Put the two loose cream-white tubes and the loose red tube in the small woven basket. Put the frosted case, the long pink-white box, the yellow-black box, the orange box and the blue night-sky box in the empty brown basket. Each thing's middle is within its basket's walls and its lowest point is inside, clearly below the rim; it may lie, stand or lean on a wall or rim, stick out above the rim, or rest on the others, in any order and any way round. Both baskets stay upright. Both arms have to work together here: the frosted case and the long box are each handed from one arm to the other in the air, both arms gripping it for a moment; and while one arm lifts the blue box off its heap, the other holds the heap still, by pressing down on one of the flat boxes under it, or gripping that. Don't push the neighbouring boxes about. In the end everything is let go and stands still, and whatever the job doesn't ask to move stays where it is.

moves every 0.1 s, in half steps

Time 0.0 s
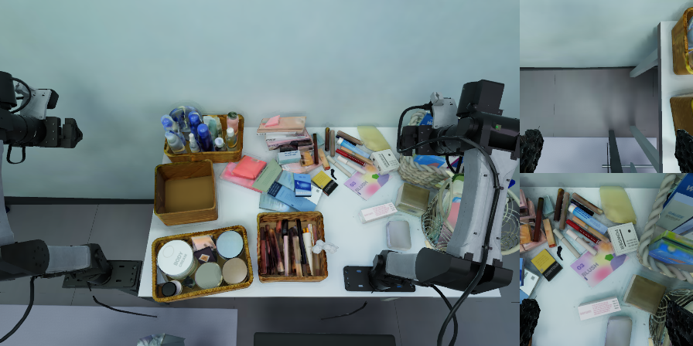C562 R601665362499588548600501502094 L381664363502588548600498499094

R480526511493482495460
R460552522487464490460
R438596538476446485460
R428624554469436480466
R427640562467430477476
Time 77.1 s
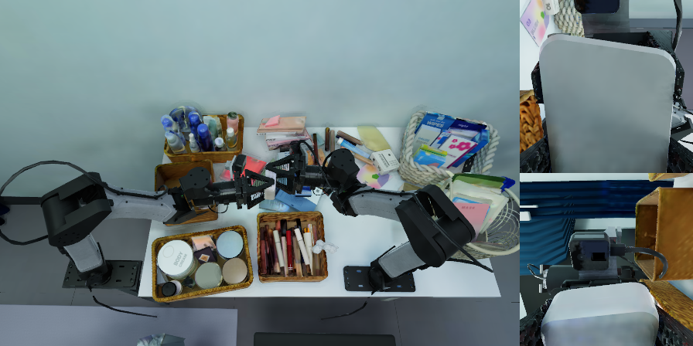C562 R507689352400503507503600496065 L512689341599501515501400501066

R498494499502500501521 L502502501500500500500
R500500500500500500521 L500500500
R529496484504494500514 L458486501502498496500
R559496469508486497500 L418468503505494493500
R574488476509492489500 L395476505503494512500
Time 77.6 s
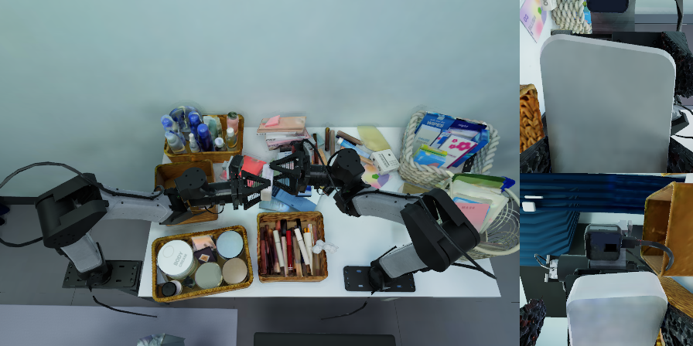C562 R511684350400499504499600504085 L508687340599501514501400500066

R580488496509504480500 L390492513498490534500
R546524500497512462500 L414484517499492548500
R515566505481518448500 L431476509501496553500
R507602525471536431500 L431492518500492565500
R515626546471554417500 L420508528500486574500
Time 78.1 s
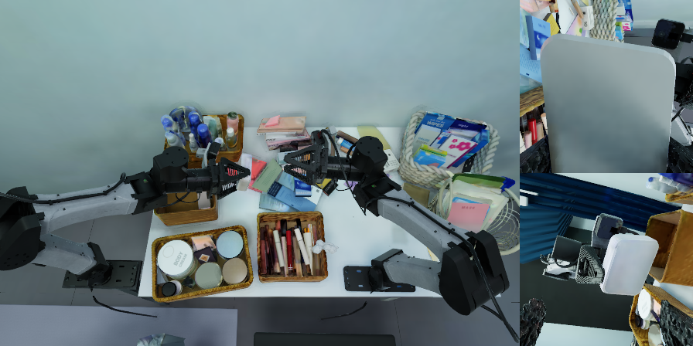C562 R518673351401510514512598518085 L494683345594528519528404503066

R527636549474558406494 L403530523497486586500
R542640540475556397494 L389542515494486593500
R555658524474542388488 L379556508490490603500
R565674511474532380488 L375572507485492609500
R578676497475520373491 L368580503481494614500
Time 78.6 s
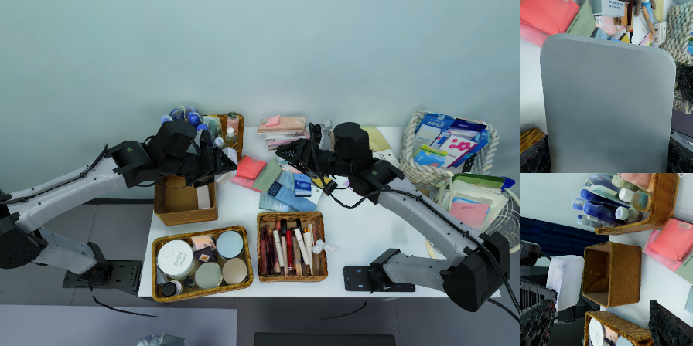C562 R518681360422550538557582509069 L481685349567572521571431510066

R590666478477508372500 L356580496480494616500
R601642463482500372500 L350554485484498613500
R608626458485496374500 L350530478487502610500
R617636457484494382500 L338552471484504613500
R627646459483494388500 L321582466479504618500
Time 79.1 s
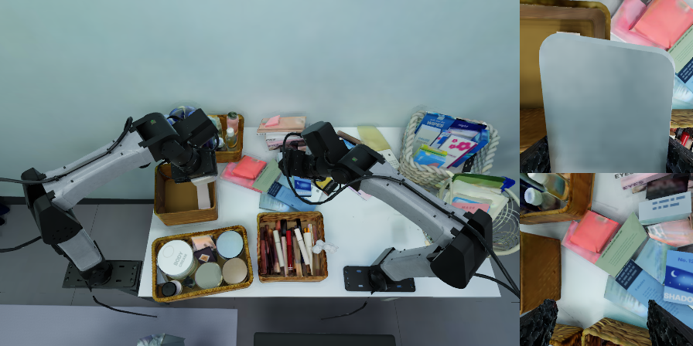C562 R524693359456581540589544509068 L466693351520597514596478516066

R631652459483498410500 L325610467481502603500
R627652453482498431500 L341618479487500584500
R604622467484500452500 L387622494498500554500
R570570494493504471500 L433622514509500526500
R550540505494508478500 L464610523514500508500
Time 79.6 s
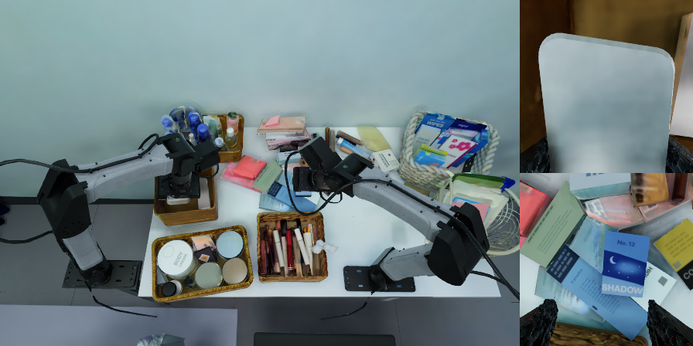C562 R537711357479591537598519509068 L444716345476597502596523516066

R547552492487512475500 L475598522514502504500
R551558479482510472500 L484582511507502499500
R552560475480508472500 L489576500502500496500
R551558472482508472500 L488550497
R551556472482508472500 L488528497
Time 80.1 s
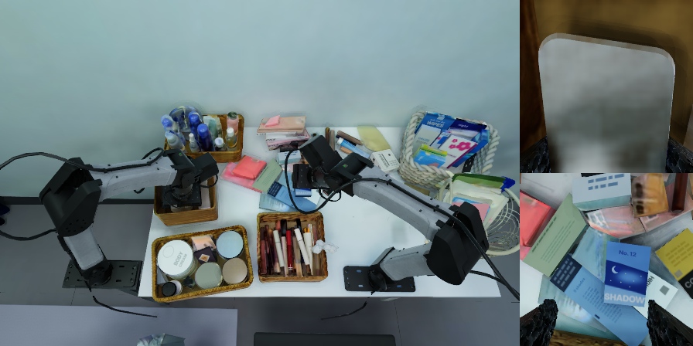C562 R536710359478589540598520508068 L443732345479598504597520517066

R553556473480508472500 L503504503503502499514
R554558471480508472500 L516496507504504495512
R554558471480508472500 L506456496503500499508
R554558471480508472500 L492416488501496503500
R554558471480506472500 L496374483499496506500
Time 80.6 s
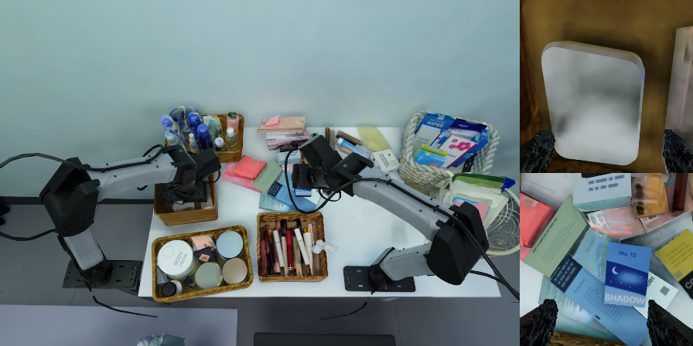C562 R536710359478589540598520508068 L446730348484598507597515517078

R554558471480508472500 L497346477498496510500
R550554470481506474500 L510338476497496507494
R549550469481506474500 L516350474492496509494
R547548468481504474500 L529404473498496490488
R547548468480504476500 L545456478502496470488
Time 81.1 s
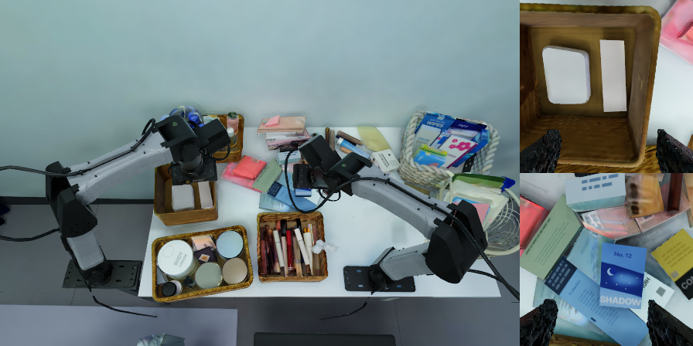C562 R537712360480590540598518507068 L460700351496599513599502517066

R547548468480504476500 L577492494512498447488
R545546467480504476500 L626482527530498417488
R545546467480504476500 L659468545539498401488
R545546467480504476500 L675460550542500394488
R545546467482504477500 L686474544536506398488
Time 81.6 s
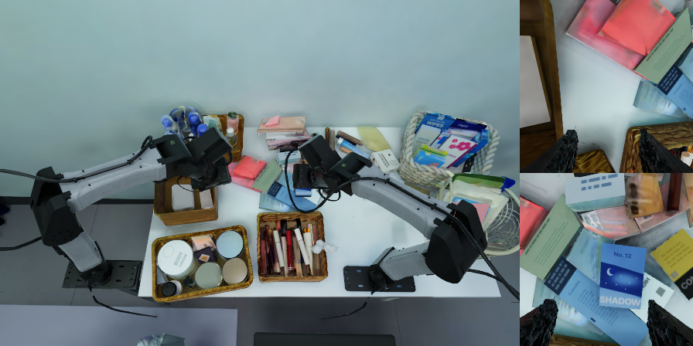C562 R537712360481590540598518506068 L477704352531593522593466515045

R545546467482504477500 L694484536532514401488
R543544466482504477500 L698512527525520413488
R540538469483504479500 L697552523518524425488
R540538469483504479500 L663568512514526443488
R540536469483504479500 L628552506514524454488
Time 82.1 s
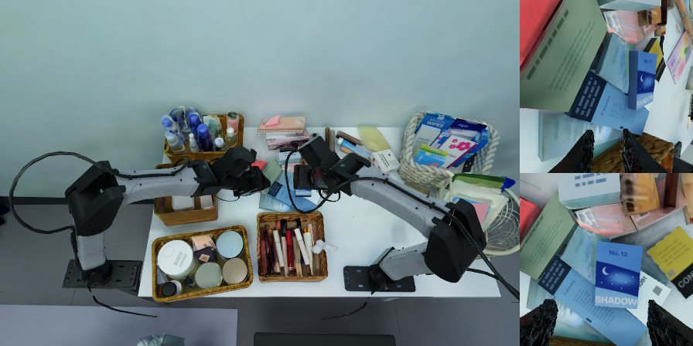C562 R538713360482590539598517506068 L511721357569569523571429500021

R538536468483502479500 L596508511514516463488
R538536468482502481500 L579480519516512468490
R538536468482502481500 L559484519513508480492
R538536468482502481500 L544498515510506487494
R538534468482502481500 L518528504503504499495
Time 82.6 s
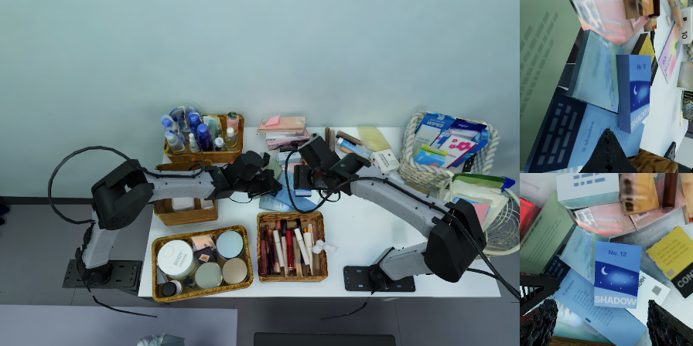C562 R538713360483590539598516505068 L521726359576562521564423495000

R538534468482502481500 L501550494496502509500
R538534468482502481500 L499534493499502508500
R535534469484502482500 L502514495
R535534469484502482500 L500506496501502503504
R534532471486502483500 L499510493500502504500
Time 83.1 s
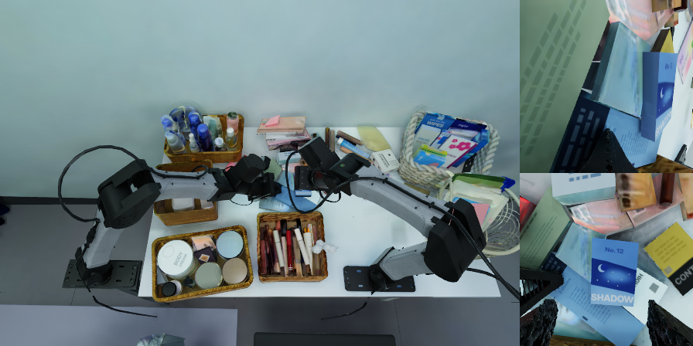C562 R539714359484591538599515505068 L521732358574565520566425496000

R531528474486502483500 L499510493
R531528474487502484500 L499510493
R530526476487502485500 L498510495
R528524475487502485500 L499510493
R528524475487502485500 L499510493
R528524475487502485500 L499510493
R528524475489502486500 L498510495
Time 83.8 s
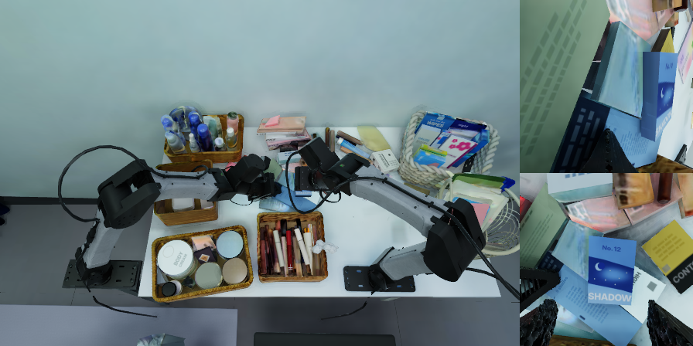C562 R540715358485592537599514505068 L521732358574565519566425496000

R527524477489502486500 L499510493
R525522478489502486500 L498508495
R521518481490502489500 L498508495
R521516481491502490500 L498508495
R519514482491502490500 L498508495
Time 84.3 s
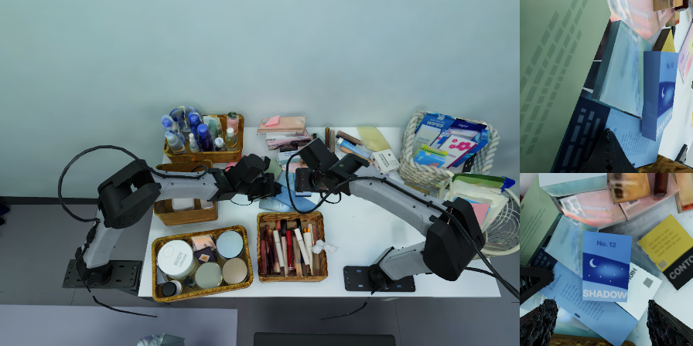C562 R541716358487592536599512504068 L521732358574565519567425496000

R519514482491500490500 L498508495
R519514482491500490500 L498508495
R518514484493500491500 L500508496
R518514484492500492500 L499506497
R518514484492500492500 L498506499
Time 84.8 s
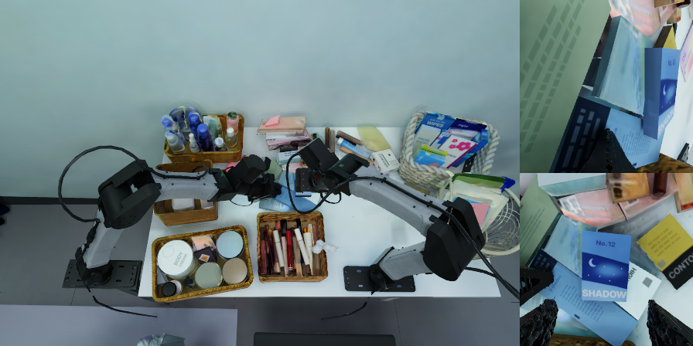C562 R541716358487593536599512504068 L521732358573565519567426496000

R518514484493500491500 L498506499
R518514484493500491500 L498506499
R518512484492500492500 L498506499
R518512484492500492500 L498506499
R518512484492500492500 L498506499
R518512484492500492500 L499504497
R516512483492500492500 L499504497
R515512485492500492500 L499504497
R512510488494500493500 L499504497
R508506491496500494500 L499504497
R508506492 L499504497
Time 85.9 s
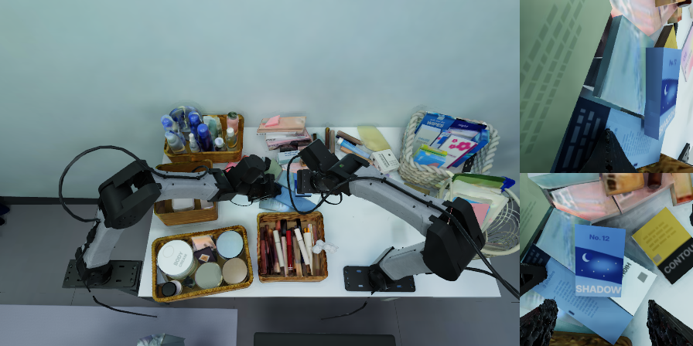C562 R542717356489593534599510504068 L521732358573565519567426496000

R508506492 L499504497
R507506494 L499504497
R507506494 L499504497
R507506494
R507504494
R507506494
R505504493
R504504495
R504504495
R504504495
R504504495
R504504495
R465508515507498499500
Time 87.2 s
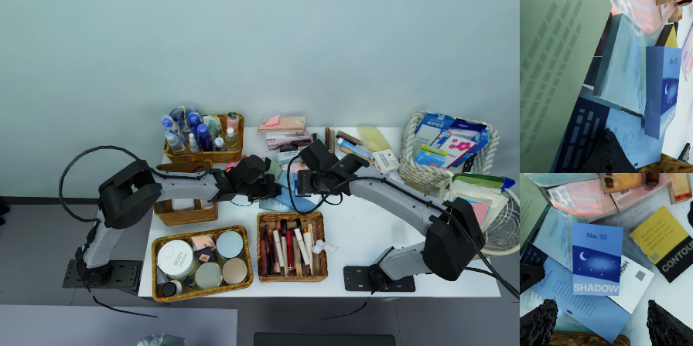C562 R543717356490594533600509503068 L521733358573565519567426496000

R428514536517498501500 L499502502
R423530541516498498500
R428530541518500499500
R461530529514504502500
R485536515509504500500
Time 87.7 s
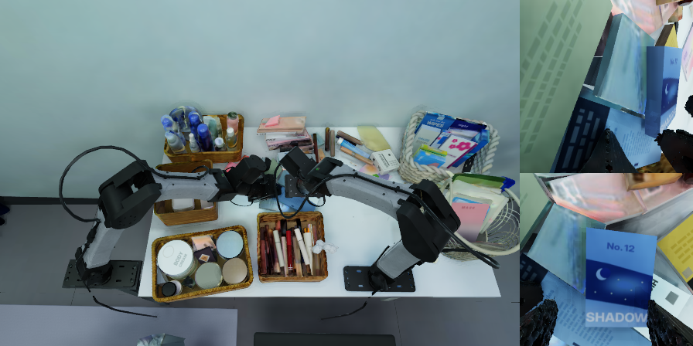C562 R536727359497594535600502505068 L521733358573566519567426496000

R495532515508500501500
R504534517505498498500
R499520517506496501500 L498508499
R496510514504496500500 L495516498498500504500
R499510506502500501494 L493522497
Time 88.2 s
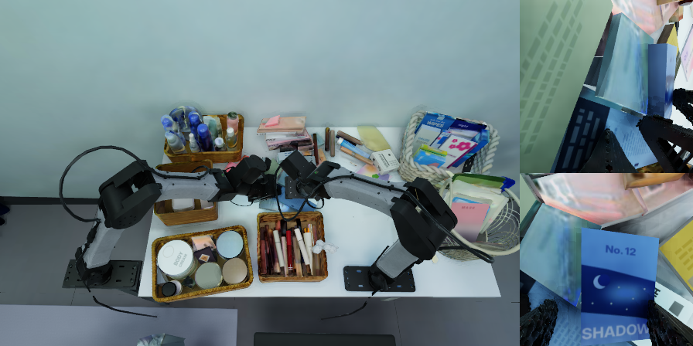C562 R537731360498593537600501504066 L521733358573566519567426496000

R504512502498506499494 L491526496498500505500
R503512499497504501488 L491526496
R500510500497504501488 L491526496
R499512497497502501488 L491526496
R497512497497502501488 L491526496
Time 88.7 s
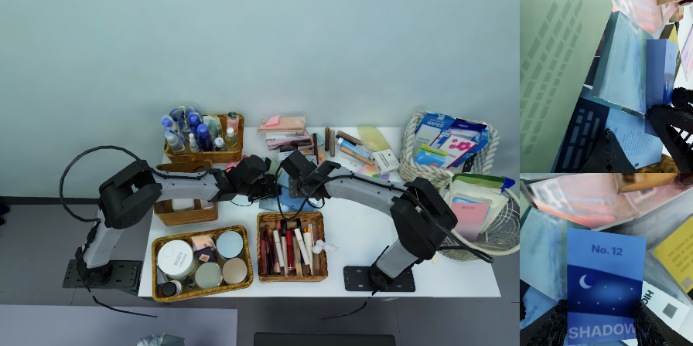C562 R538731360499593538600500503047 L521733358573566519567426496000

R495512496497500503488 L491526496
R498512495495500502488 L491526496
R500514491494500499488 L491524496
R502514490494500499488 L491524496
R502514490494500499488 L491524496
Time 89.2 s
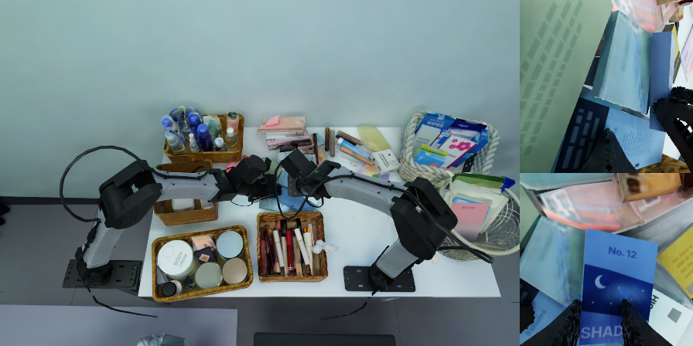C562 R536730362497592539600502503030 L521733358573566519567426496000

R503516488492500499488 L491524496
R506518487492500499488 L491524496
R506520485491500496488 L491524496
R507522484491500496488 L491524496
R510524482489500495490 L491524496
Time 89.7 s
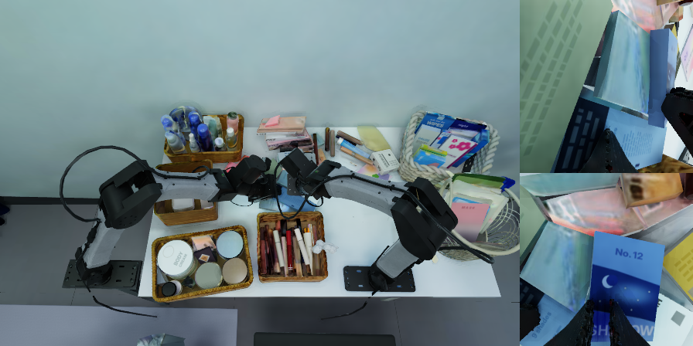C562 R536729362496591540600503503012 L521733358573566519567426496000

R510522482491500496492 L491524496
R510522482491500496494 L491524496
R507520484491500496495 L491524496
R506518485491500496500 L491524496
R506516487491500496500 L491524496
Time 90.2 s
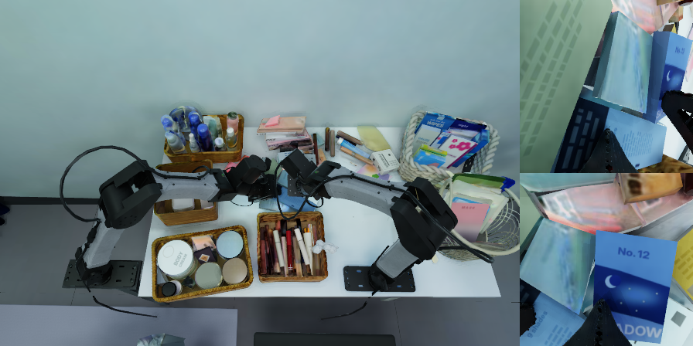C562 R536730362497592540600502503000 L521733358573566519567426496000

R506516487493500497500 L491524496
R506514487492500499500 L491524496
R506470485492500499504 L491524496
R508428482494500499500 L491524496
R517390481493496497500 L491524496498500505500
R525364483496492498500 L491524496
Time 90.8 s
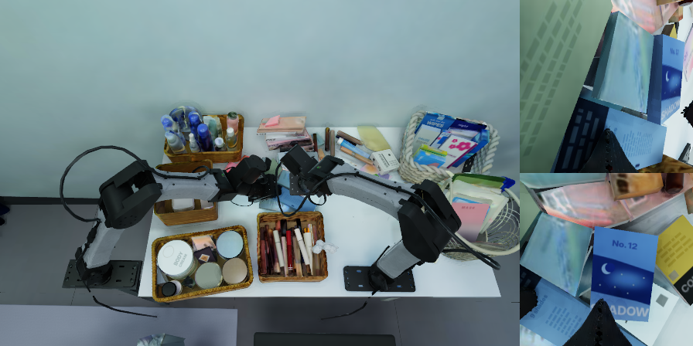C562 R538723360499593537600500503000 L521733358573566519567426495000

R531368483496492498500 L496466498502500495500
R538386477495492498500 L503410503509500484500
R532430472492494494500 L507384505511500481500
R520462474491494496500 L512360507515500476500
R505500483490498498500 L517340512517500470500
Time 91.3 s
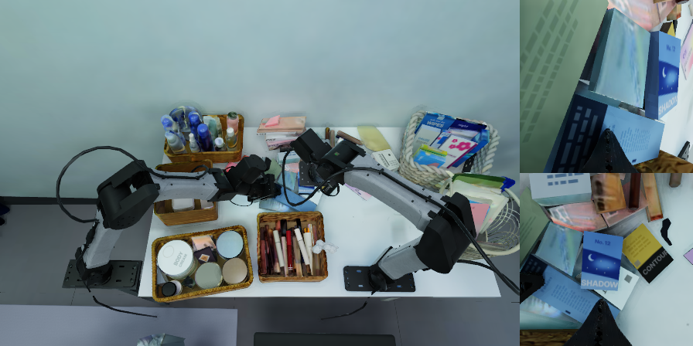C562 R543708359501593536600498503000 L521732357573566518568427496000

R495522496493502501500 L522324519520500465500
R491518500496502505500 L522336520519498467500
R492518499 L522352520518498469500
R491510500 L514404517512498477500
R488504502499500506500 L508450512508498486500
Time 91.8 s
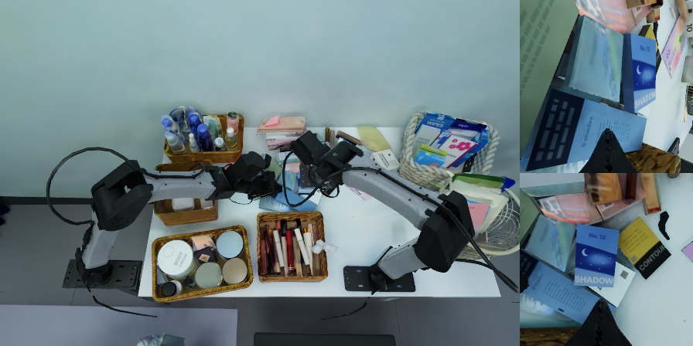C562 R544710358504594534600495503000 L521726357574564519566425494000

R488504502499500506500 L508448512508498486500
R488504502498500505500 L508446512508498486500
R488502502498500505500 L508446512508498486500
R488502502499500506500 L510446513508498486500
R488502502499500506500 L510446513508498486500
R488500502499500506500 L510444513509498484500
R488500502499500506500 L510444513509498484500
R488500502499500506500 L509444515509498484500
R488500502499500506500 L509444515509498484500
R488502502499500506500 L510444513509498484500
R488500502499500506500 L510444513509498484500
R491502500 L510444513509498484500
R493502501 L509444515509498484500
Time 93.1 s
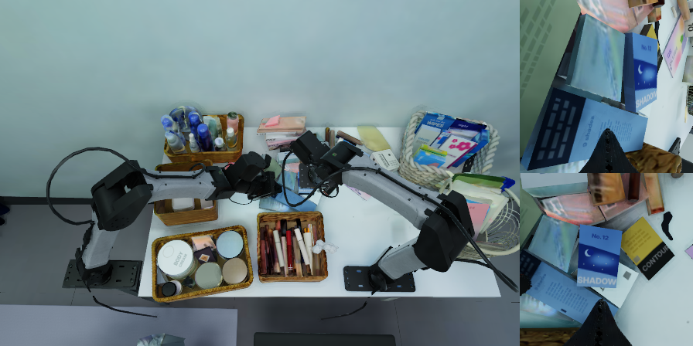C562 R544710358503594534600496503000 L521726357574564519566425494000

R493502501 L510444513509498484500
R494502499 L510446513509498484500
R494502499 L510446513509498484500
R494502499 L510446513509498484500
R496502500 L510446513509498484500
R494502499 L510444513509498484500
R496502500 L510444513509498484500
R496502500 L510446513508498486500
R496502500 L508448512508498486500
L508448512507498488500
L508448512507498488500
L508448512507498488500
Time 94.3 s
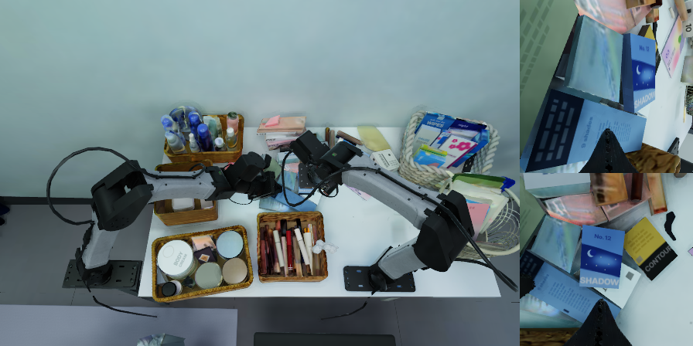C562 R543710358501594533600498503000 L521726357575563519565425494000

L508448512507498488500
L508448512507498488500
L508450512507498488500
L507458509505498489500
L505474509503500493500
